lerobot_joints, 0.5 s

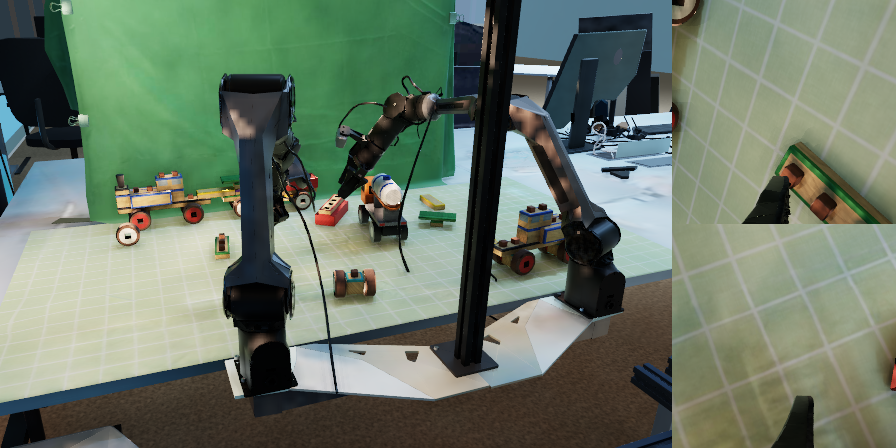R joints 24 126 -112 28 55 -58, 470 -1 118, 25 51 -82, 93 -36 6, 72. L joints -20 95 -58 37 28 23, 408 214 100, 60 7 -80, -75 -29 -59, 78. Camera -689 424 499, 88 -31 -36, -33 -94 0
{"right_j1.pos": 23.9, "right_j2.pos": 126.0, "right_j3.pos": -112.2, "right_j4.pos": 28.2, "right_j5.pos": 54.6, "right_j6.pos": -57.6, "right_grip.pos": 72, "left_j1.pos": -20.2, "left_j2.pos": 95.1, "left_j3.pos": -58.3, "left_j4.pos": 36.9, "left_j5.pos": 27.6, "left_j6.pos": 22.7, "left_grip.pos": 78}

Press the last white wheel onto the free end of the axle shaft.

{"right_j1.pos": 23.9, "right_j2.pos": 126.0, "right_j3.pos": -112.2, "right_j4.pos": 28.2, "right_j5.pos": 54.6, "right_j6.pos": -57.6, "right_grip.pos": 72, "left_j1.pos": -9.1, "left_j2.pos": 100.9, "left_j3.pos": -59.9, "left_j4.pos": 42.0, "left_j5.pos": 10.1, "left_j6.pos": 10.2, "left_grip.pos": 78}
